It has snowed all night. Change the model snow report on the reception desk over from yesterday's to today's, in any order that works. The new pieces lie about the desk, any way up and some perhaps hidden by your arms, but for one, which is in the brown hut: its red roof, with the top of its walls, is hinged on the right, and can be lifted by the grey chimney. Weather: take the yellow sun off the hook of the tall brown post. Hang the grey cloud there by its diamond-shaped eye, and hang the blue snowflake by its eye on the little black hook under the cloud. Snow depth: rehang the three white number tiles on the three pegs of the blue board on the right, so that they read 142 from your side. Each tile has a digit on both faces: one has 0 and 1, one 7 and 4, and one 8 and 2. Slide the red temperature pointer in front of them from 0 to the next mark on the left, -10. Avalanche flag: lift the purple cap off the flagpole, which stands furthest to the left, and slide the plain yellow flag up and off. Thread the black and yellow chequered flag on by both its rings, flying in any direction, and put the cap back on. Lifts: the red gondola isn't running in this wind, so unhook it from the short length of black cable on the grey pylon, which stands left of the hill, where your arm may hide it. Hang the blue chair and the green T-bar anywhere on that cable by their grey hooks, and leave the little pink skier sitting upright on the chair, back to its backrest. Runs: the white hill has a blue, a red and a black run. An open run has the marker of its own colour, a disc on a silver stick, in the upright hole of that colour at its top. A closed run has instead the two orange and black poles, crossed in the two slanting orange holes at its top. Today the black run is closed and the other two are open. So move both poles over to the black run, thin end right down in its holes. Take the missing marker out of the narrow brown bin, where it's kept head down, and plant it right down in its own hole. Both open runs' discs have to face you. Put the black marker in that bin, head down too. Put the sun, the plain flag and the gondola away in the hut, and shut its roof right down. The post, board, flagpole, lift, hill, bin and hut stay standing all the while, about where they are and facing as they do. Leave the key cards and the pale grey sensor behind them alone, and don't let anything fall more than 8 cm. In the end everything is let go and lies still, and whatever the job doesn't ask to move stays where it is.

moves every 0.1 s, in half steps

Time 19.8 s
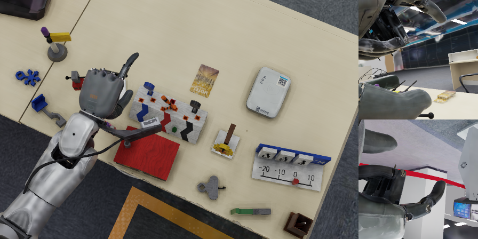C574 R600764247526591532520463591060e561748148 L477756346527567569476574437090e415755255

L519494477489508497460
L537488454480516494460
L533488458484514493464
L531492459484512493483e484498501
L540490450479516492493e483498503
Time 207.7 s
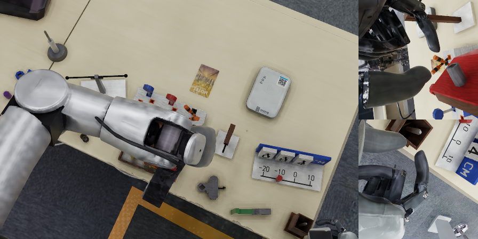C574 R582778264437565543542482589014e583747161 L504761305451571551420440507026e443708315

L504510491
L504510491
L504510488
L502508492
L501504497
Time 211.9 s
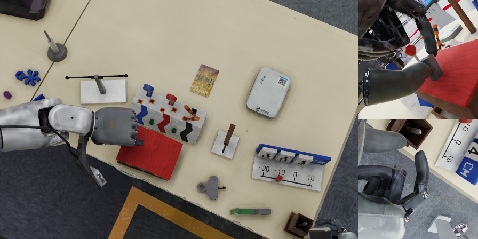C574 R582778264437565543542482589014e583747161 L475783315527594521404525511017e388725298

L489518505494498487490
L491516505494500483490
L491518505494500483490
L493512504495498489490
L497510502496498490490
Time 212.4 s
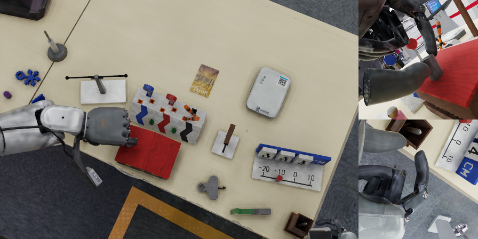C574 R582778264437565543542482589014e583747161 L473787316539591516408538510016e389729296

L495510503495500489490
L498508504496500490490
L499508503498500492490
L498510504496500490490
L497508502498498492490
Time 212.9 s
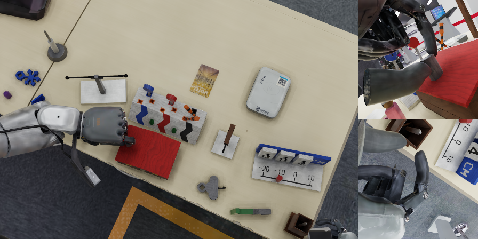C574 R582778264437565543542482589014e583747161 L473789317547587514412546509016e392731294

L497508499
L497506499
L497506499
L497506499
L497506499
L497506499
L497506499
L497506499
L497506499
L497506499
L497506499
L497506499
L497506499
L497506499498500501514
L497506499498500501506
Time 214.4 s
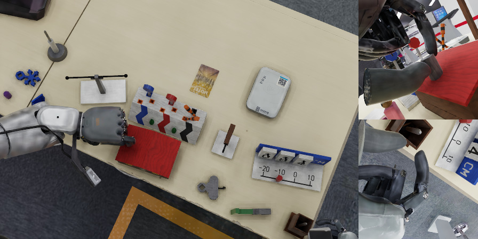C574 R582778264437565543542482589014e583747161 L473789317548587514412548509017e392732294

L497506499
L496506498
L496506498
L497504499
L493504500499500503513
L490504499499500503513
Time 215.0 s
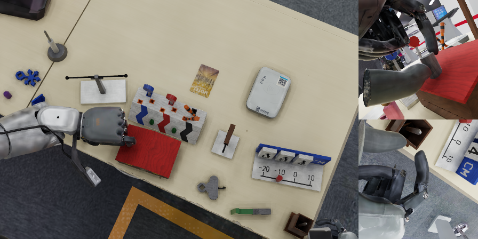C574 R582778264437565543542482589014e583747161 L472789317548587513412547508023e392732294

L492486498499500503508
L497468499
L500458500
L501456502
L500472504
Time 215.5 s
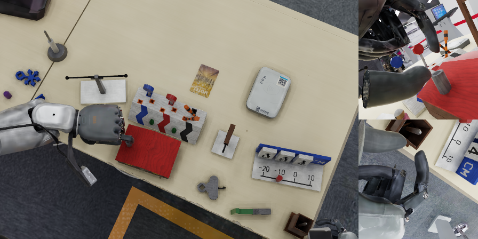C574 R582778264437565543542482589014e583747161 L471783316546588513411546508025e387728295

L500488504
L501496502
L501496502
L501496502
L501496502
L501496502
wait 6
R475466506497492495512
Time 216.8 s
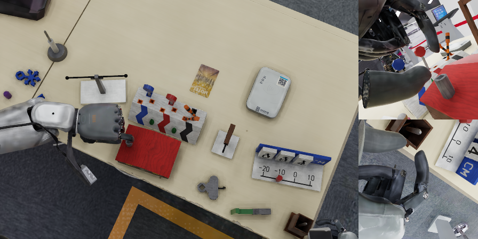C574 R581777264437566542541482589016e583747162 L471782317547588513411546508026e387727295

R451432512494482490512
R438422517496476486507
R437430520495474484500
R434456522494474483500
R436476523496474479500e492516536
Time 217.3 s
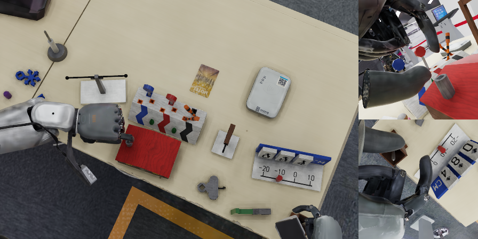C574 R564764268440577523518485597023e587746166 L472782317547588513412546508026e387727295

R437496520496474479500e480520536
R434504519496476482500
R441522518495476480500
R448532518497476476500
R460546515497482480500e468520524
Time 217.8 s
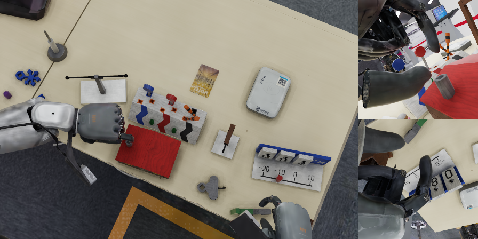C574 R549770272454588507493489599023e584750174 L472782317547588513412546508026e387727295

R471552513499486484500e460520515
R466556507498488489500
R478534502497494495500
R489526505500496496500
R490528504500494493500
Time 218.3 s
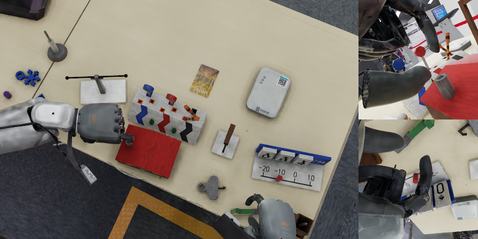C574 R544781273461592502484491598023e578753177 L472782317547588513412546508026e387727295

R490528504499496494500
R493520504500498496500e479508504
R493518504501496497500e478508502
R488518500
R493514500499498498500
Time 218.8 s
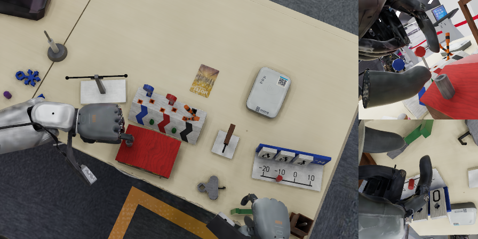C574 R543786274465594501481492598023e575754178 L472782317547588513412546508026e387727295

R494510501
R496510500499498498500
R496510500
R497510502501498497500
R497506502
